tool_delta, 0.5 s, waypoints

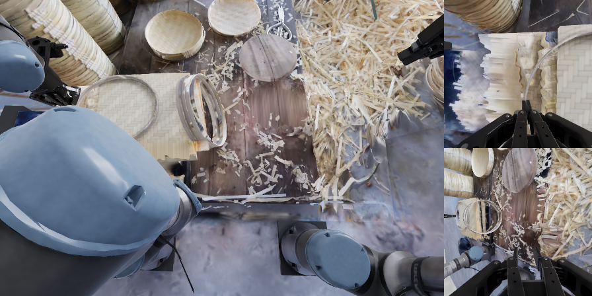R 446 404 382, -60 80 -6, 79 60 8, 31. L -469 542 331, -7 100 -5, 99 7 10, 4. Camera 821, -2 94 34, 100 2 0

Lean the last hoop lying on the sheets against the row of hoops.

R500500500500500500501 L496496427500500500496
